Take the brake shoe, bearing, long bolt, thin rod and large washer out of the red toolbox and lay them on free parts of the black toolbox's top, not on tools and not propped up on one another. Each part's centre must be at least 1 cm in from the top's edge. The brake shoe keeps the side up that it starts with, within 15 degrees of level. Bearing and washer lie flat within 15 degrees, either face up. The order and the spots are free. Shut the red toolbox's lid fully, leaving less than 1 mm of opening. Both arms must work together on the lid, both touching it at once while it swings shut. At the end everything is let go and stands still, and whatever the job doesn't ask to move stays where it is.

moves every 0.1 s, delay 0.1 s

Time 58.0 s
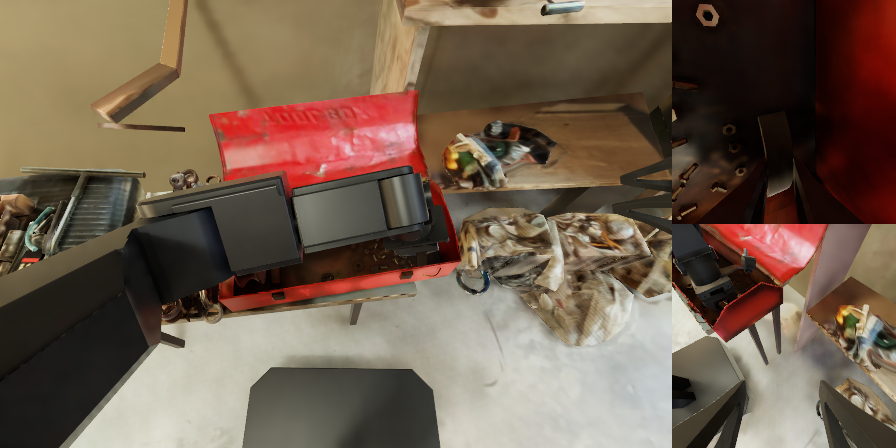C559 R596583312437564544558500582056e638553218 L540629312536593499593464500020e454573299

L498505499500500501481
L498505499500500501481
L493492499
L488479500
L484460503
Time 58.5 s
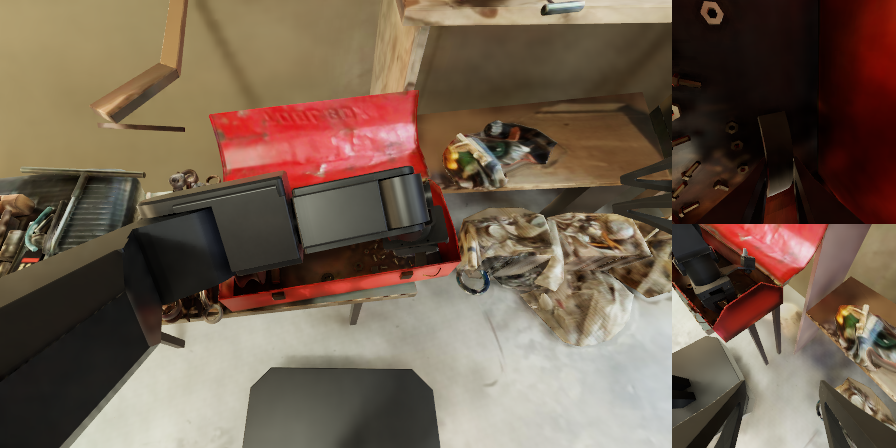C559 R596583312437564544558500582056e638553218 L538629310533594499594467501020e453572300

L484445506502502498490
L492458507503502496490
L499478504503501496490
L499494499
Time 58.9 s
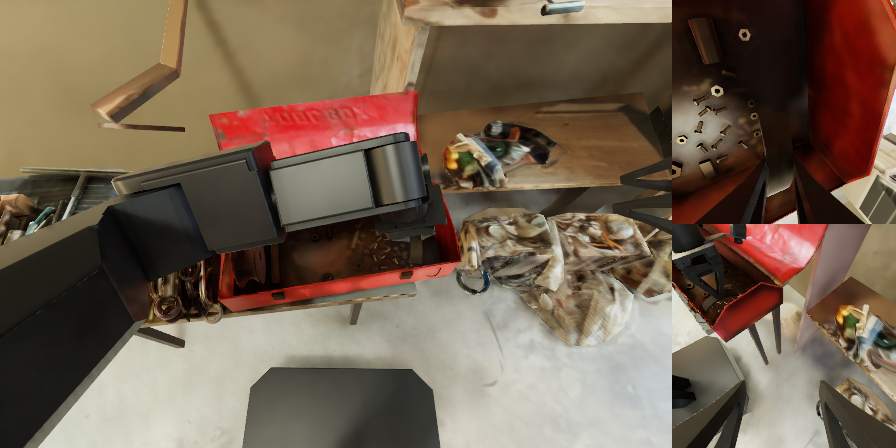C559 R596583312437564544558500582056e638553218 L535616312534594500594466500020e450567303

L499496499
L499495501
L499494502
L498495502
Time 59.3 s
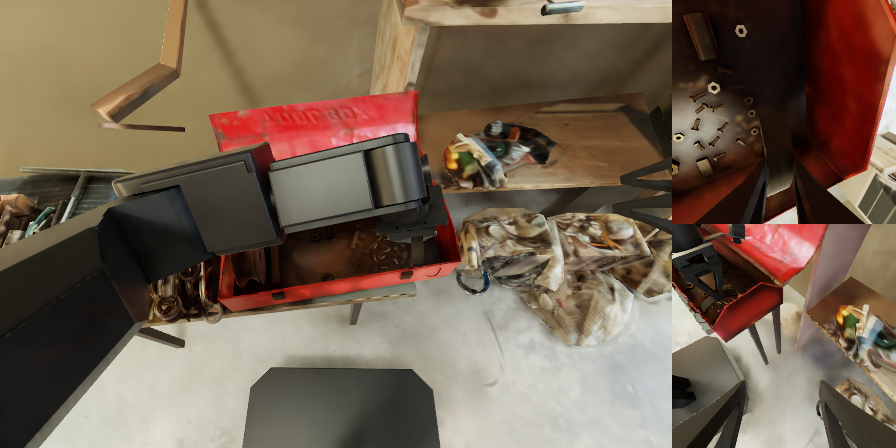C559 R596583312437564544558500582056e638553218 L535615311535594499594465500020e449567302

L498498501
hold
hold
hold
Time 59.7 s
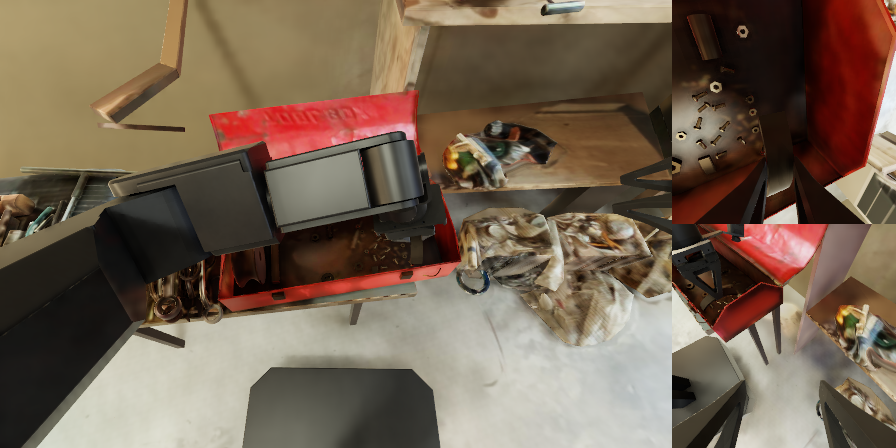C559 R596583312437564544558500582056e638553218 L534615311536593499593464500020e447567302

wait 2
L486493499
L473488497500500501490
L453479498501499502490
L443472496
L437468493501499500490
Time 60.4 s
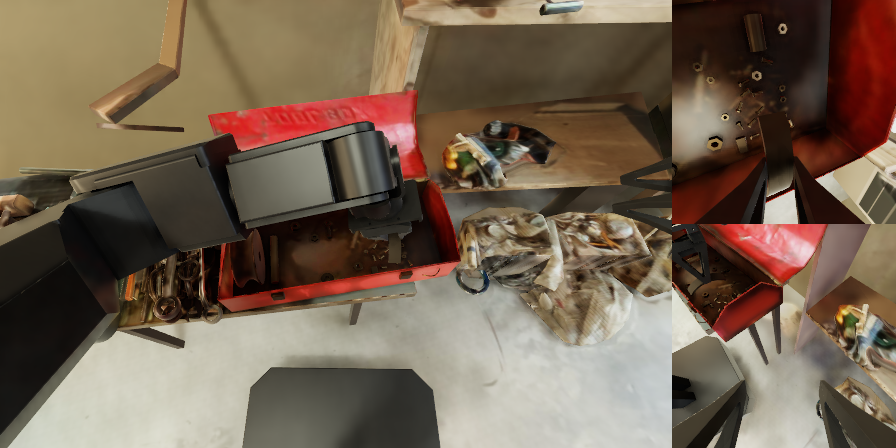C559 R596583312437564544558500582056e638553218 L518609310533594499594467502020e434563302

L434469491501499501490
L434474489502499501490
L433479489502500501490
L431487486501499502490
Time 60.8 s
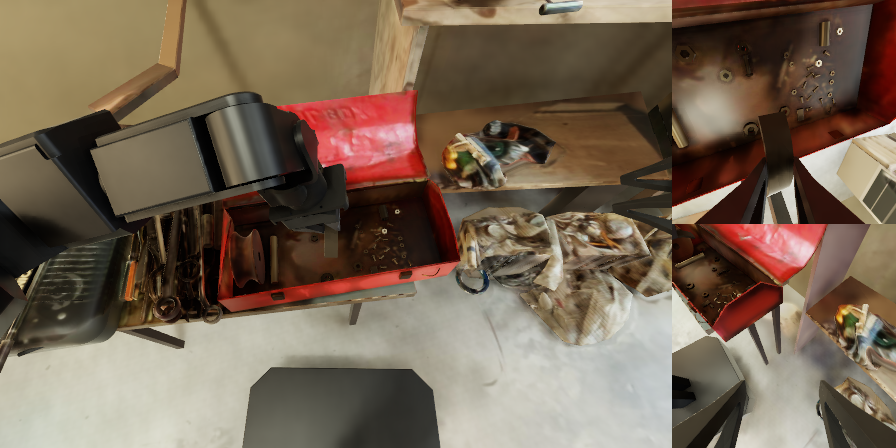C559 R596583312437564544558500582056e638553218 L491599306532595499595468504020e409554295

L428493487501498503490
L429496484
L426499484500498503490
L424502483499497504490
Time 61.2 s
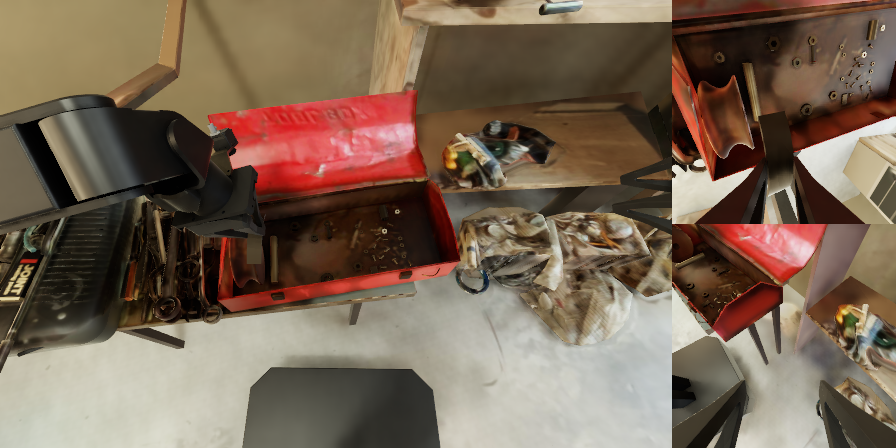C559 R596583312437564544558500582056e639553218 L463596302530595502595470505020e384540277

L427504482499497504490
L425505482498497504490
L424506481497497504490
L420507485498495505490e482463437
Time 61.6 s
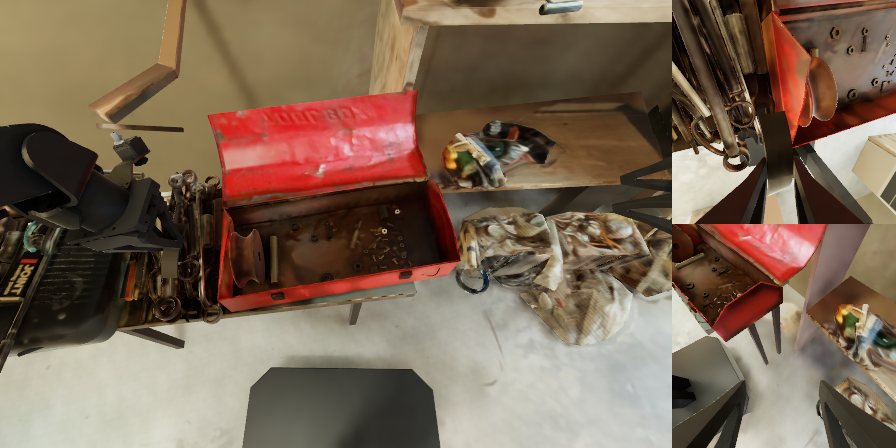C559 R596583312437564544558500582056e639553218 L436594296529596502595471504020e368523252

L418508486498494505490e489463444
L419507486498493505490
L416504489498493505490
L426513487497494504490
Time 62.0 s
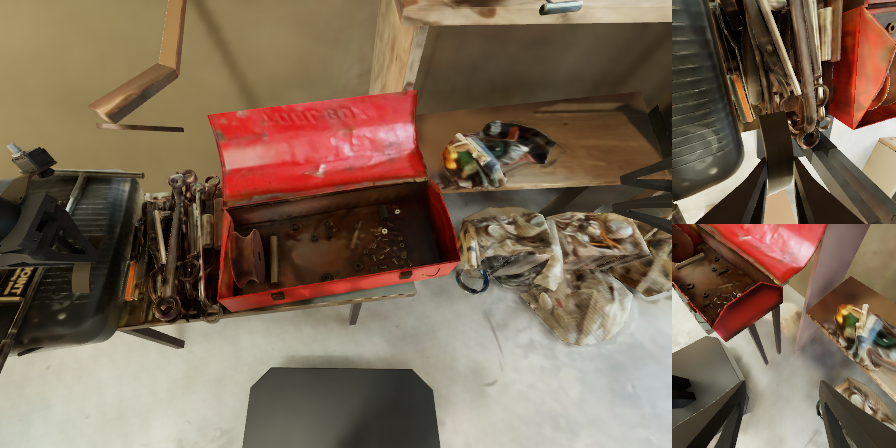C559 R596583312437564544558500582056e638553218 L409594292527596504596473505020e364510233

L435521487496494505490
L461530491497496503490
L479536495498497503490
L492533494497498501490
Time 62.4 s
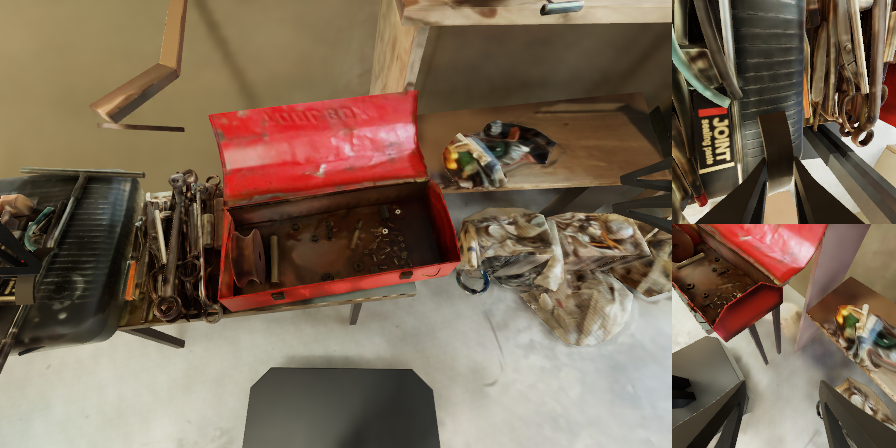C559 R596583312437564544558500582056e639553218 L391601289522597505597478511020e364505229

L498528496
L500519498498500500514
L498512497498500501509
L498508498498500501508
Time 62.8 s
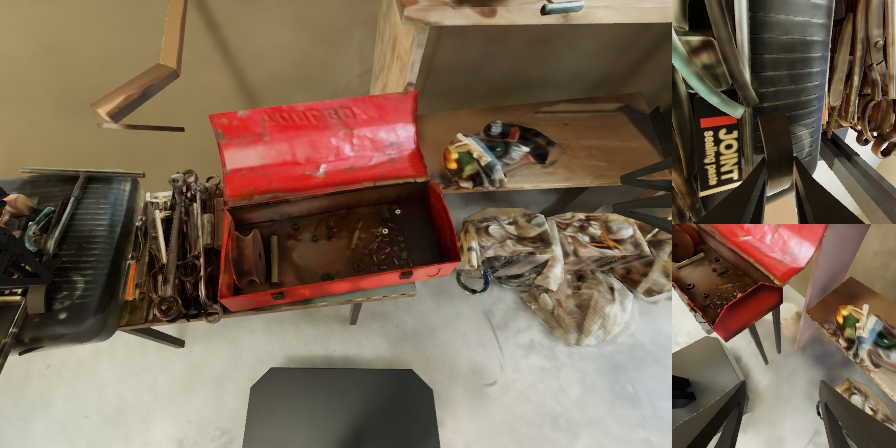C559 R596583312437564544558500582056e639553218 L392606289523597504597477512028e364507231

L498508498
L499507498
L499508498
L499507498
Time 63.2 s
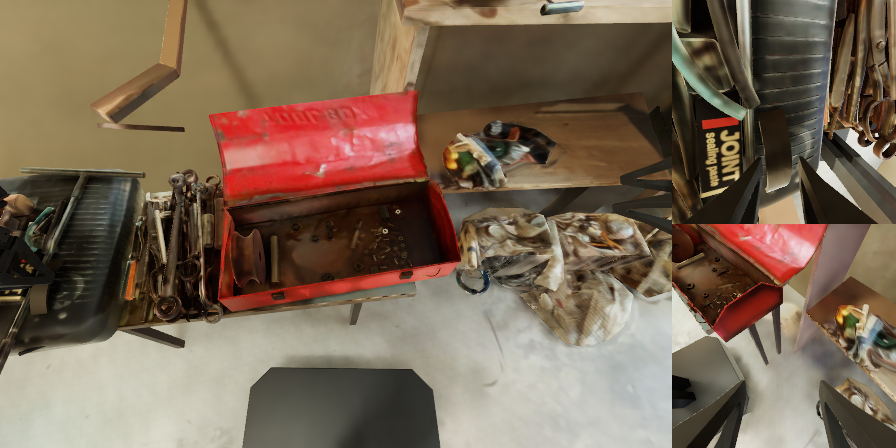C559 R596583312437564544558500582056e639553218 L391607289522597504597478512028e364507232

L499505498
L499502499
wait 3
L500486500
L500471500499501500500
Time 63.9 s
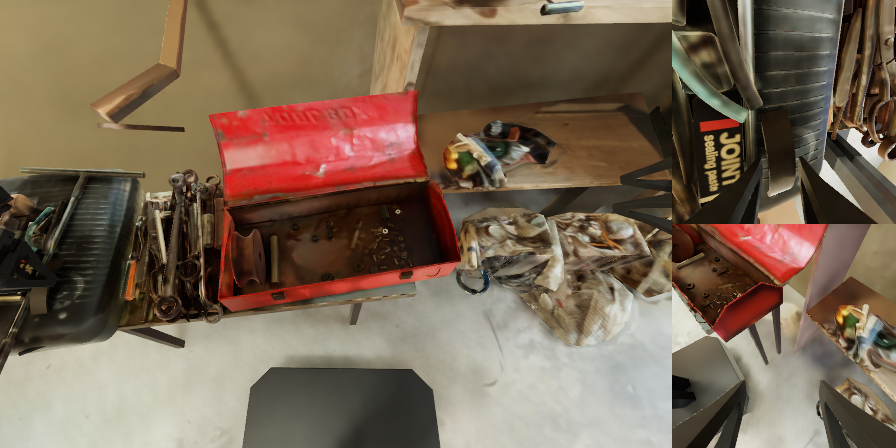C559 R596583312437564544558500582056e638553218 L391608287522598500597478513028e364508232

L522465507499503502500
L543465515499504503500
L571479517499508500500
L584492520499509499500
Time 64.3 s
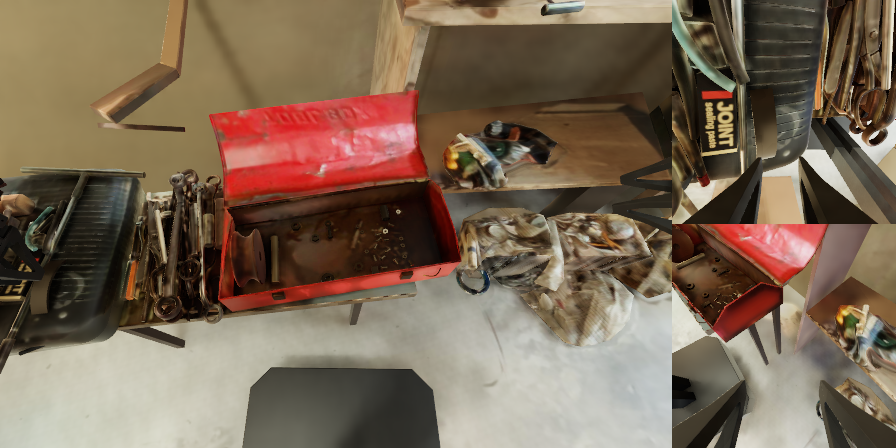C559 R596583312437564544557500582056e638553218 L399598289514599494598487516028e365512236

L588496517498510498500
L583494517499509498500
L578493516498508499505
L577495513497508500505
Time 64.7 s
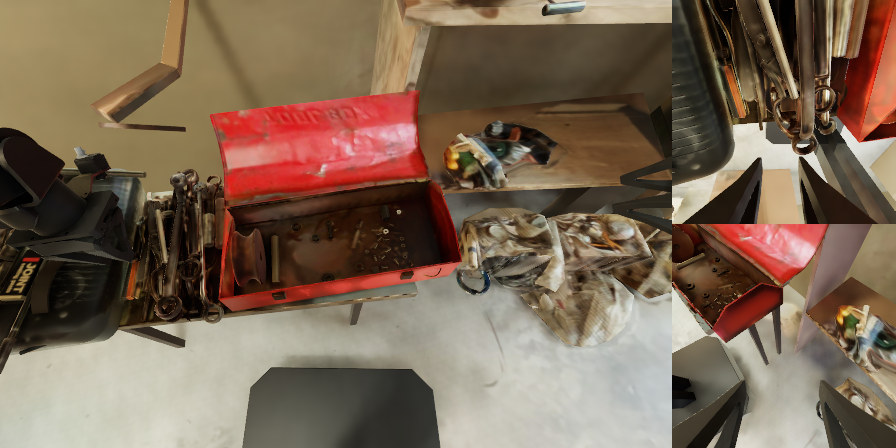C559 R596583312437564544558500582056e639553218 L429599295511598486599490510029e371529258

L577498513497508500500
L574499512497508500500
L570503513497507501500
L567507516497506502500
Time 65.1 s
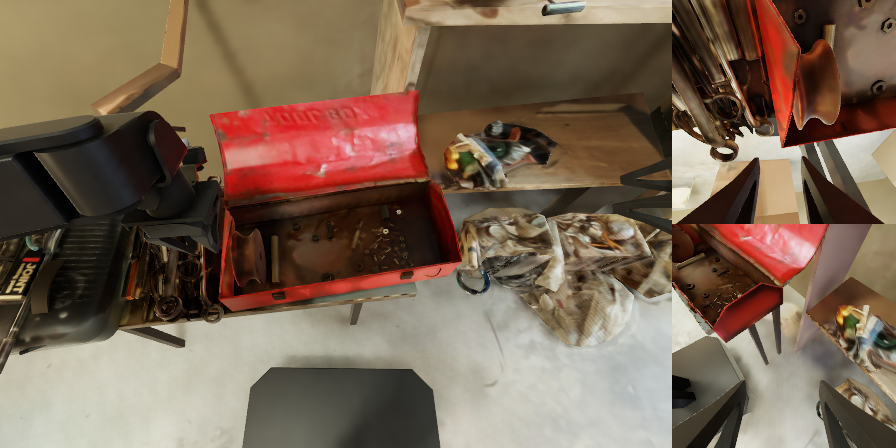C559 R596583312437564544558500582056e639553218 L459600299509597479600492502032e391540285

L566511517496505503500
L565511518496504504500e571502549
L558519514496503504505e566503537
L550525513497503504505
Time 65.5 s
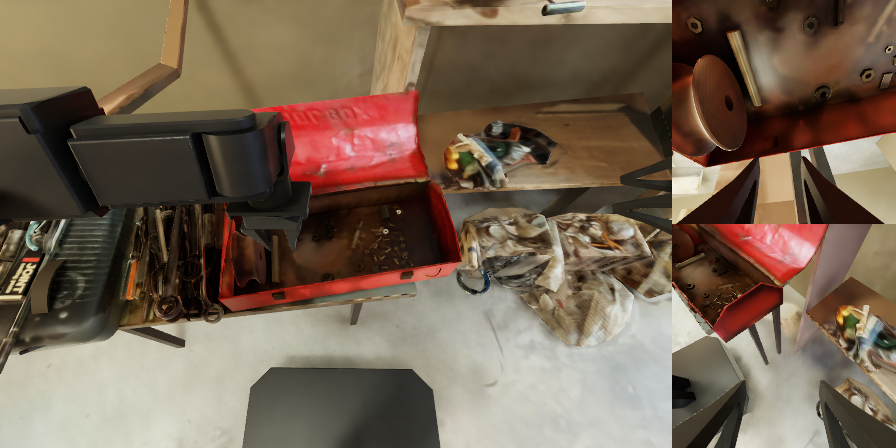C559 R596583312437564544558500582056e639553218 L485605303503596473600496495034e416546303

L532535501495502504500
L520542493495502504500
L506540489495501503500
L500532492497500503500e509513497
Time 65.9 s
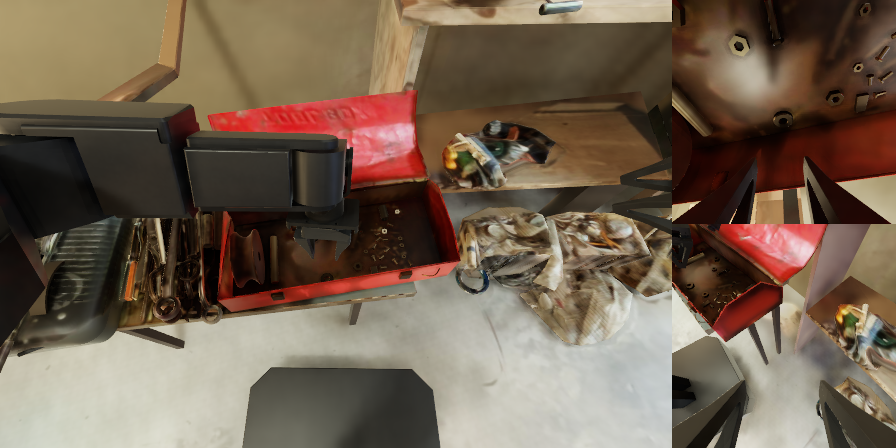C559 R596583312437564544558500582056e638553218 L495620301497594466600499491036e431551307

L498515498e503502500
L499503501
L502498504
L502498504
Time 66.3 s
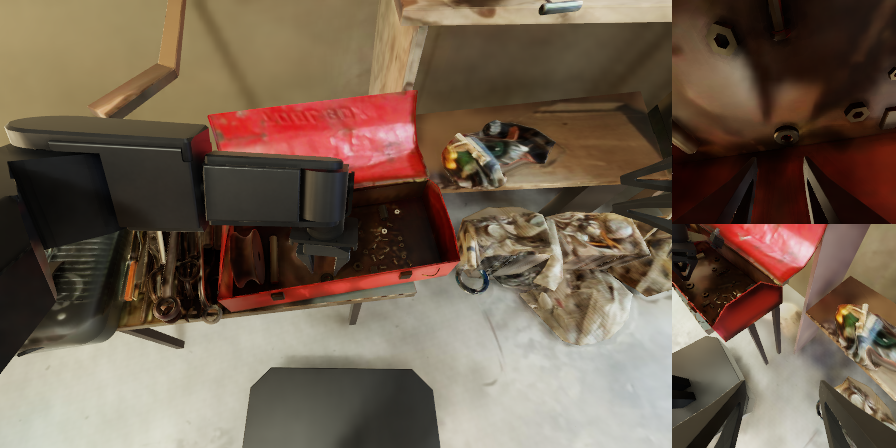C559 R596583312437564544558500582056e638553218 L494624300496594465600502491036e432554307

L502498503
L502497503
L501498503
L501498503
L501498502
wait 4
L502508498
L503516496
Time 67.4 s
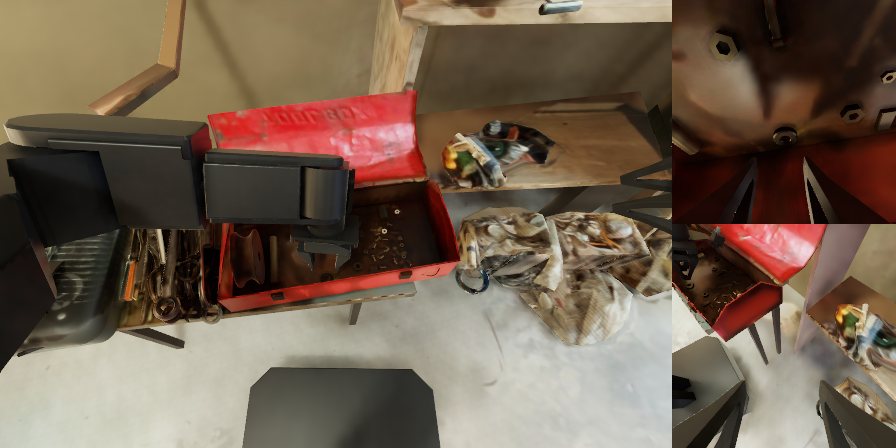C559 R596583312437564544558500582056e638553218 L495624301496594466600501491036e433555306

L502520493
L500521489
L498518492
L498515493
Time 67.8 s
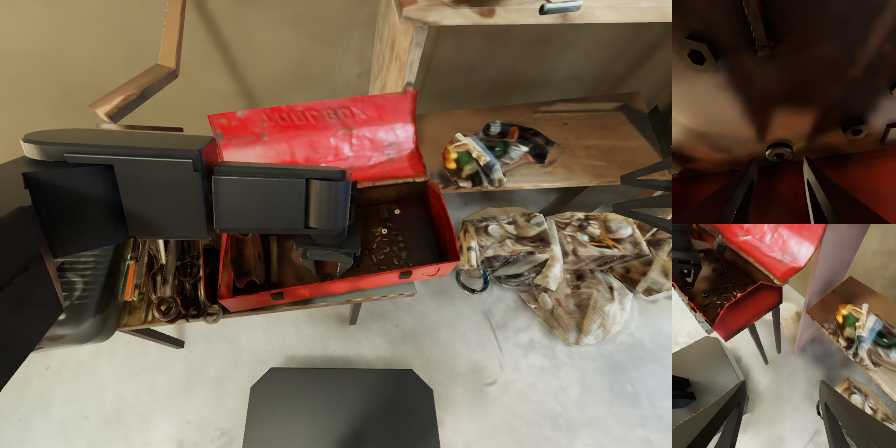C559 R596583312437564544558500582056e638553218 L496630299496594466600501491036e433558305

L498511494
L498508494
L499505496
L499505496
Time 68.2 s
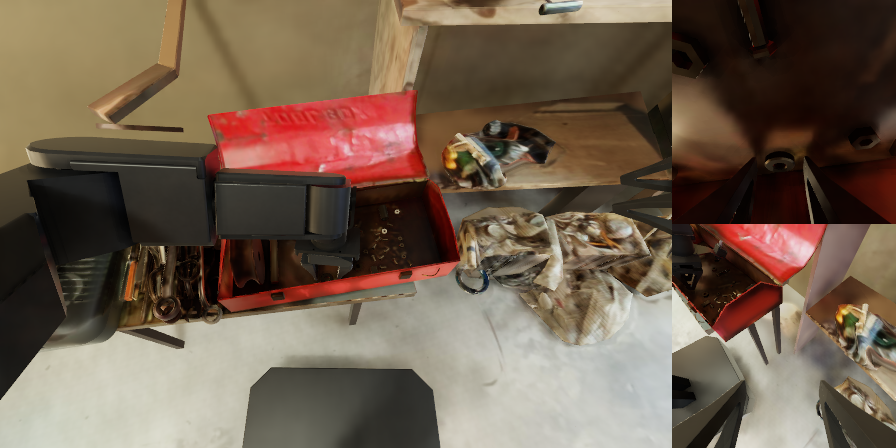C559 R596583312437564544558500582056e638553218 L496631299496594466600501491036e434559304

L499505496
L498505496
L498504497
L499502499
L499501500
hold
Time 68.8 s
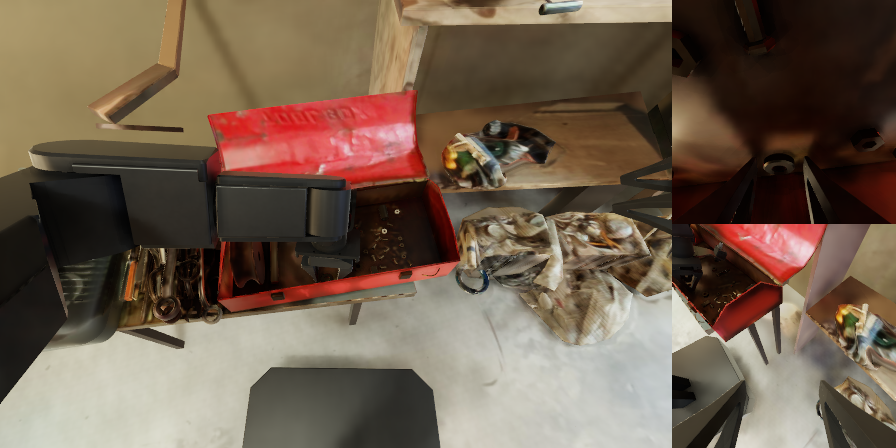C559 R596583312437564544558500582056e638553218 L496632298496594466600501491036e434560304

hold
L499501499500500500463
L499501500500500500463
L499501499499500500478
L499501500500500500478
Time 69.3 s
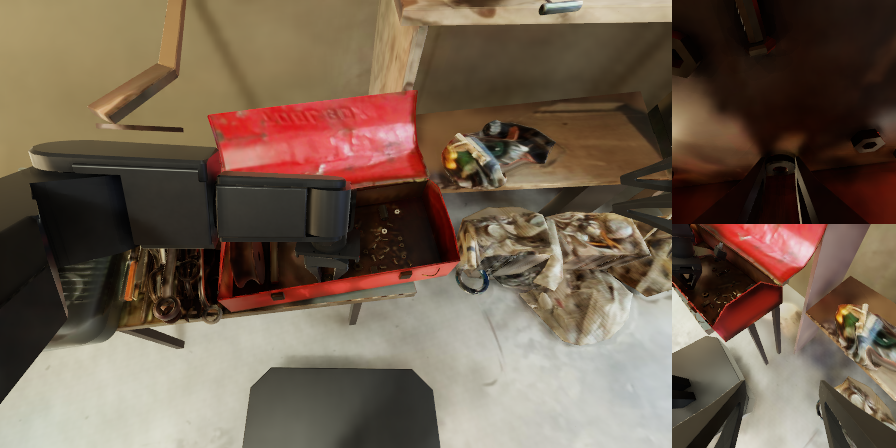C559 R596583312437564544558500582056e638553218 L496632298496594466600501491022e434559305

L499501500500500500478
L499488504
L500475509
L501459518
L502448522
L502465514
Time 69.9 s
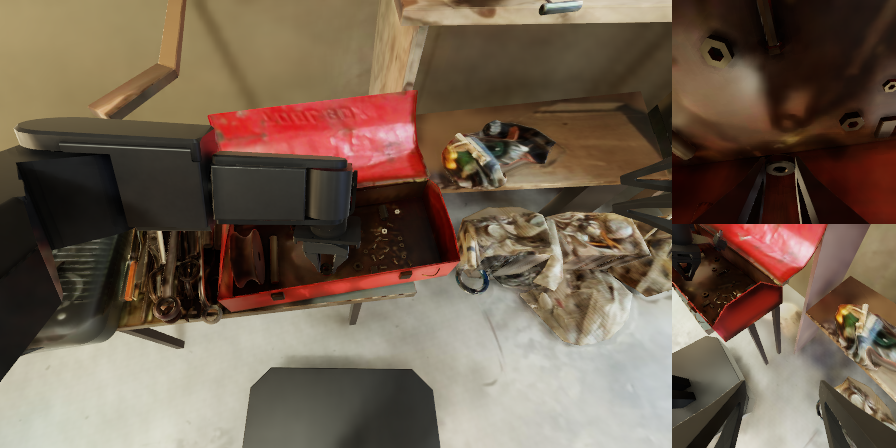C559 R596583312437564544558500582056e638553218 L495620303495593464600502492022e434553307

L502485505
L501498496
L500499495
L500499496
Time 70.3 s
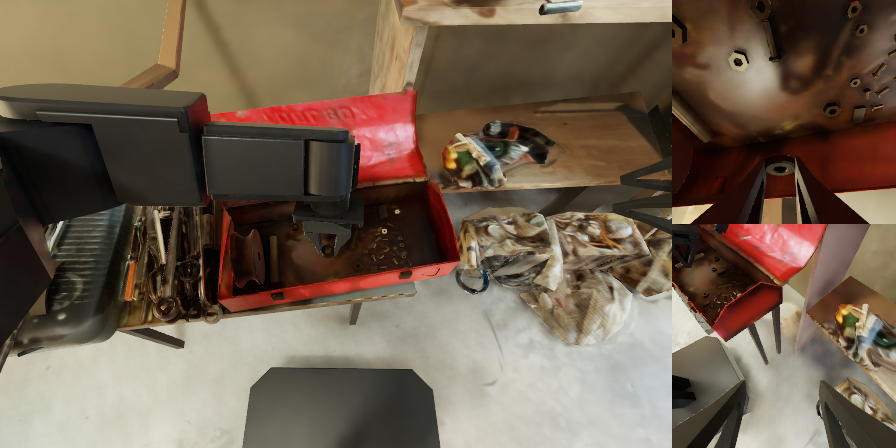C559 R596583312437564544558500582056e638553218 L496617305496594467600501492022e434548310

L500499497
hold
hold
hold
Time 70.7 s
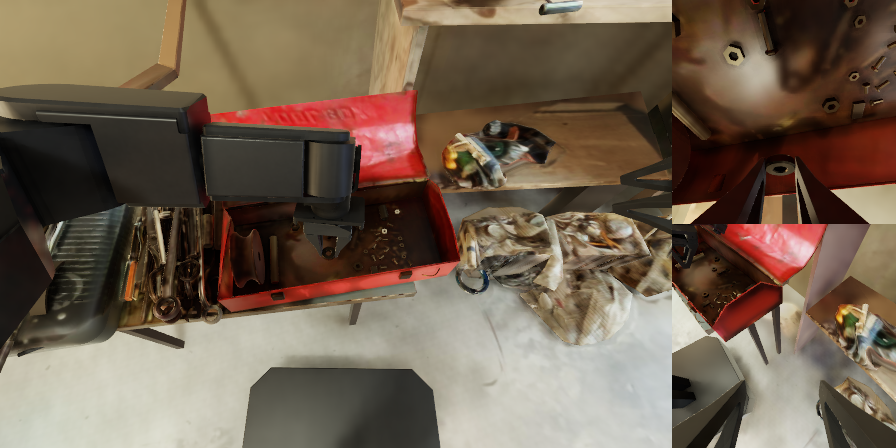C559 R596583312437564544558500582056e638553218 L496616304496594466600501491022e433547309

hold
L488493499500502500490
L476485498500505500490
L456473499502507500490
L444464503504508500490
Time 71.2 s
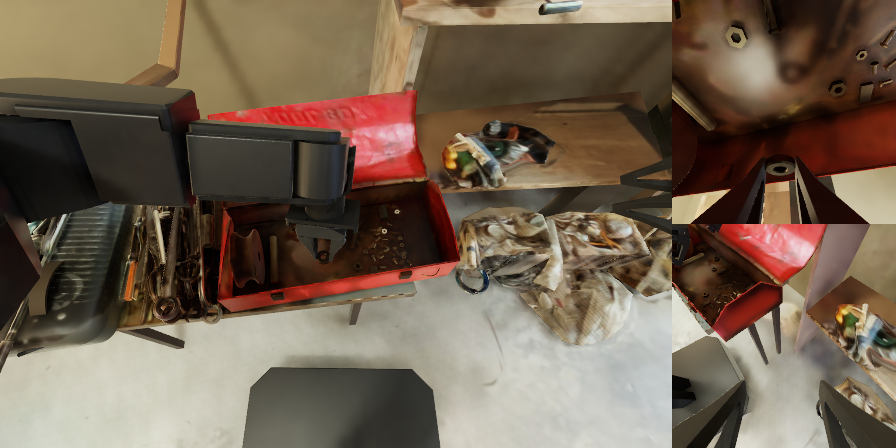C559 R596583312437564544558500582056e638553218 L490612302495594465599500485022e426541308

L437463499503510499490e443443487
L435466497503511499490e444441480
L430472500505510501490
L429479498503509501490
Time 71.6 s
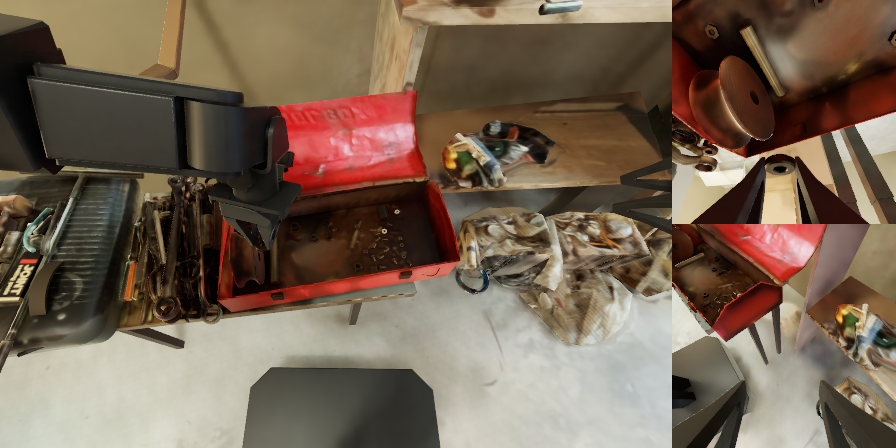C559 R596583312437564544558500582056e638553218 L465598302492595469595498469022e405523301

L427487495502509501490
L426490497503509501490
L426492498502508500490e454472444
L426493498502507500490e458479441
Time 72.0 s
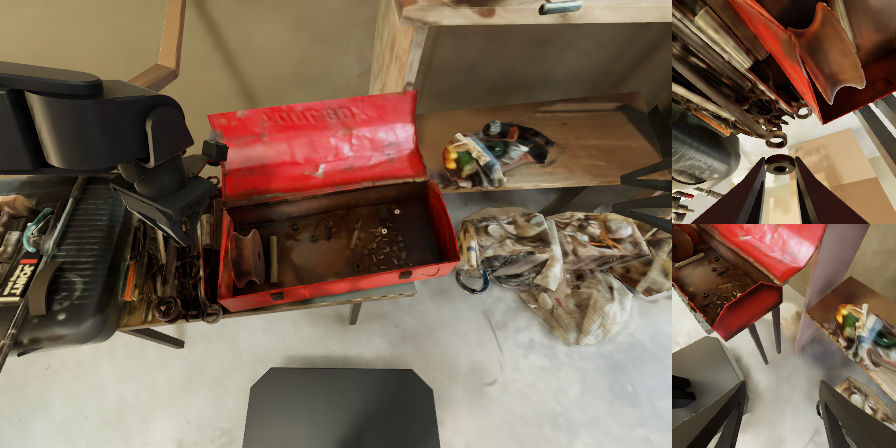C559 R596583312437564544558500582056e639553218 L438594299489595471588496452022e384511282

L424493502503506501490
L423494502503504501490
L421494503504504502490
L422493503503504501490
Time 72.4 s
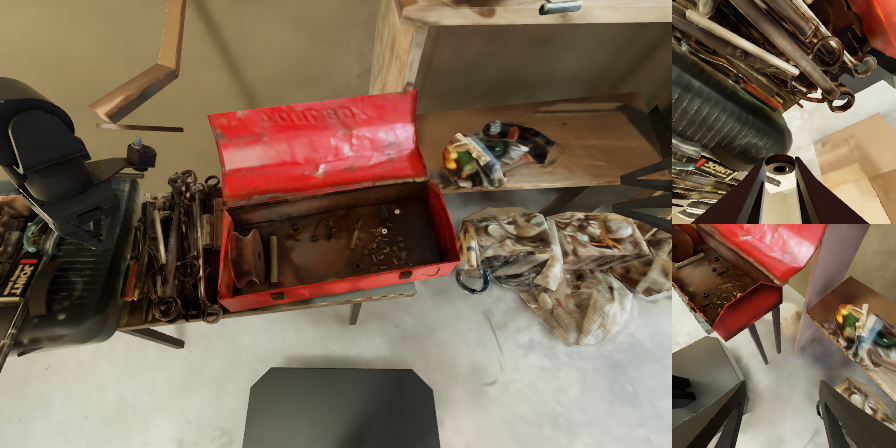C559 R596583312437564544558500582056e639553218 L411592297486596476578496438022e371507260

L421494503503504501490e484505449
L419494503503504501490e488506456
L420495501503503501490
L418496499503503502490
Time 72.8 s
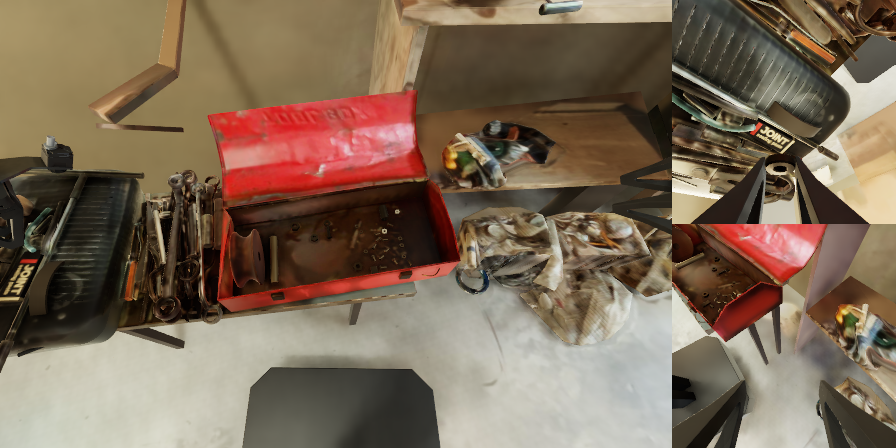C559 R596583312437564544558500582056e638553218 L384590297484596479568496427022e366507244

L419496497503504501490
L417495497504503501490
L417496495504503501490
L417496493504503501490
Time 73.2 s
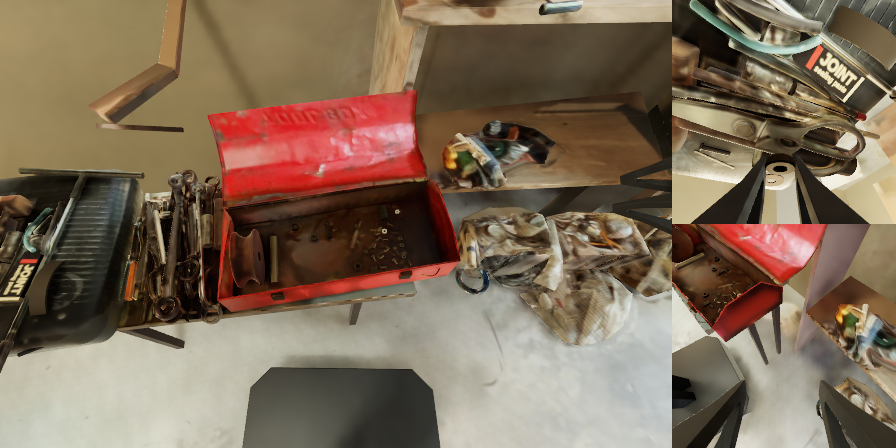C559 R596583312437564544558500582056e638553218 L356591295482597485555497416022e365507239

L420495492503502501490
L422494493503503501490
L438503498503503499490
L455513502502503498490
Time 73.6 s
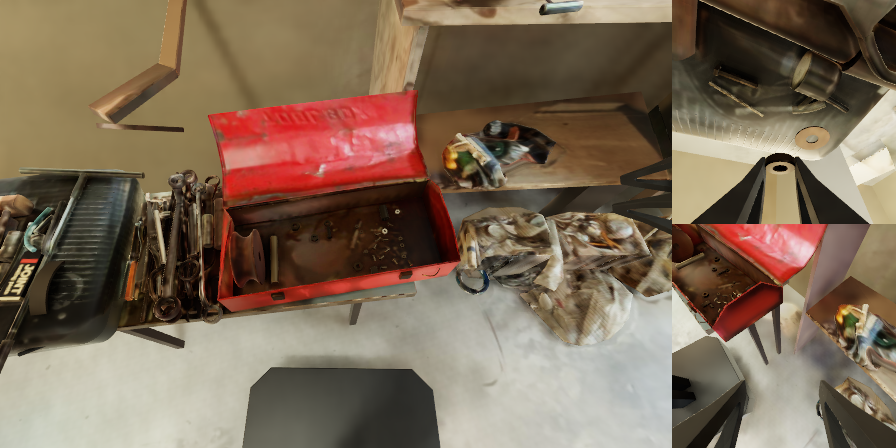C559 R596583312437564544557500582056e638553218 L326591290483598491548500412022e366508242

L471527499
L487536496498498501490e504517523
L493533493497498502490e503518516
L495525497
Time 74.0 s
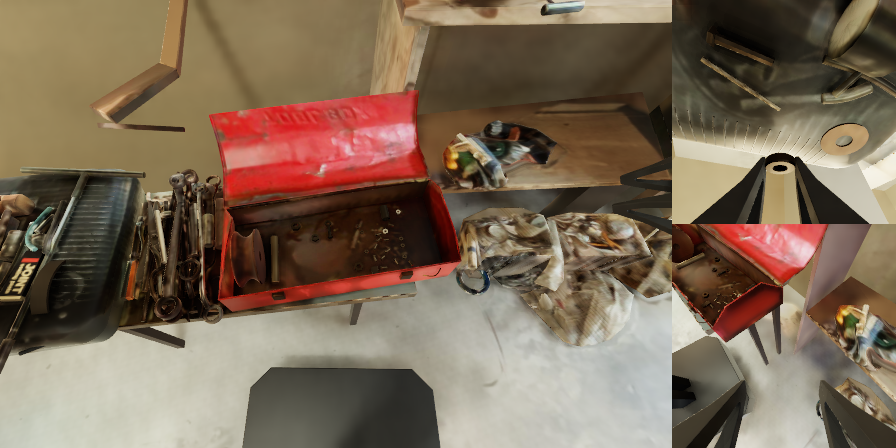C559 R596583312437564544558500582056e638553218 L320603290482598490545499411022e367511251

L496516502
L497516501
L497509500499500500514
L497503499499499500511
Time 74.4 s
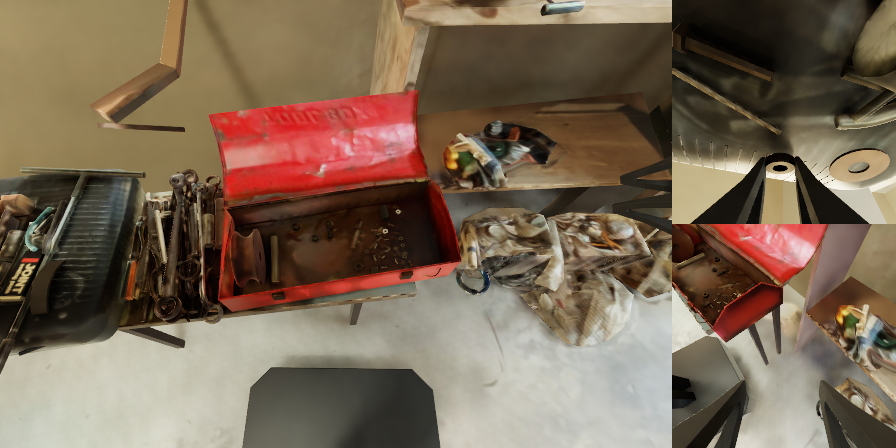C559 R596583312437564544558500582056e638553218 L320609291483598491545500411023e368515254

L495499499500499502510
L496499500
L498500500
L497500499
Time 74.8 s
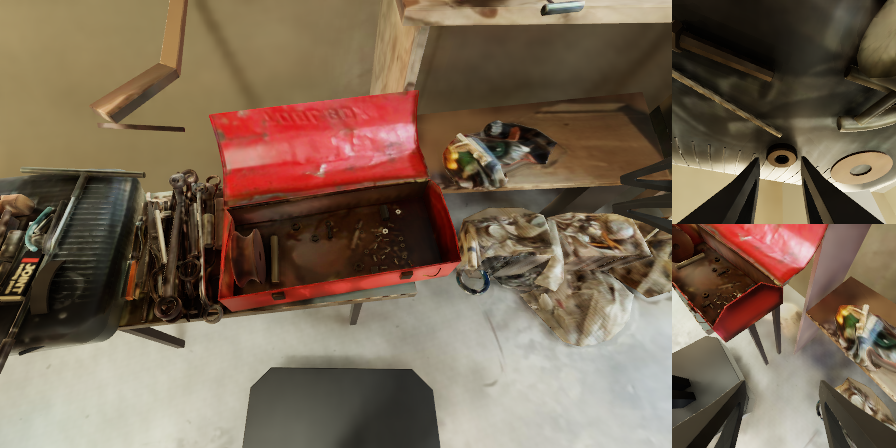C559 R596583312437564544558500582056e638553218 L319609291481598491546500411032e368515255

L498500499
L498500499
L498500499
L498500499
L498500499
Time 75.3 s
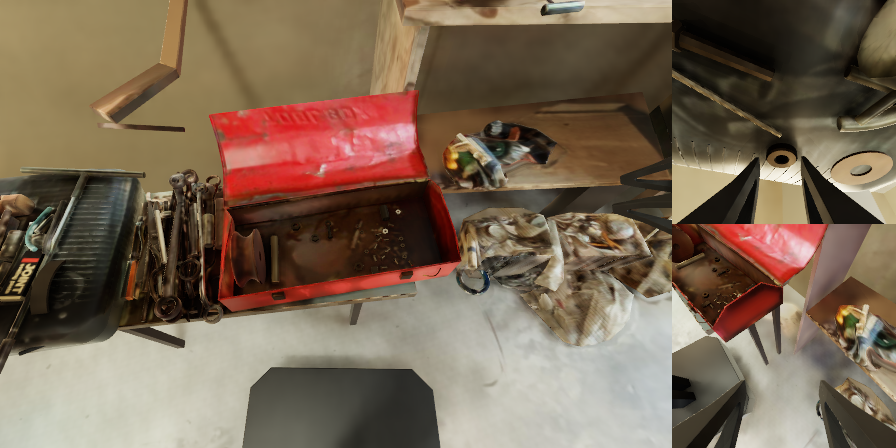C559 R596583312437564544558500582056e638553218 L319609291481598491546501411032e368515255

hold
hold
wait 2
R492500502500498499500 L500484500500501499500
R483500505500497498500 L500469500
